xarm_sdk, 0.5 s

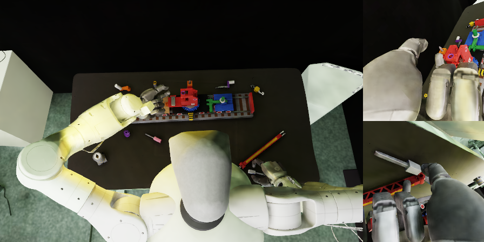R 168 -273 31, 12 44 -89, -97 26 0, 33, tips -33 -75 200, -30 -116 200, -15 -76 99, 4 -80 92, 22 -87 79. L 472 91 302, 50 -87 0, -13 -8 -99, 26, tips -34 87 194, -32 120 193, -12 79 97, 5 80 91, 24 86 80. Camera 3 52 1301, 32 -1 -95, -7 -100 -1
right.set_servo_cartesian([167.7, -272.6, 30.6, 180.0, 27.1, -104.9])
right.set_gripper_position(299)
right.move_thumb(-32.9, -75.3, 200.3)
right.move_index(-29.8, -115.6, 200.2)
right.move_middle(-15.5, -75.7, 99.5)
right.move_ring(3.7, -80.2, 92.1)
right.move_little(22.1, -87.1, 79.0)
left.set_servo_cartesian([471.7, 90.9, 302.1, -89.8, -8.7, -150.3])
left.set_gripper_position(236)
left.move_thumb(-33.9, 86.5, 194.1)
left.move_index(-31.9, 120.0, 193.2)
left.move_middle(-12.3, 79.2, 97.4)
left.move_ring(5.3, 80.3, 91.2)
left.move_little(24.5, 85.6, 80.4)

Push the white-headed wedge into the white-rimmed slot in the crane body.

right.set_servo_cartesian([168.2, -269.5, 22.8, 180.4, 27.7, -104.8])
right.set_gripper_position(294)
right.move_index(-29.8, -115.7, 200.2)
right.move_middle(-15.4, -75.6, 99.5)
right.move_ring(3.8, -80.2, 92.2)
left.set_servo_cartesian([471.7, 90.9, 302.0, -89.9, -8.7, -150.2])
left.set_gripper_position(256)
left.move_thumb(-33.9, 86.7, 194.0)
left.move_index(-31.7, 119.4, 193.0)
left.move_middle(-12.2, 79.1, 97.4)
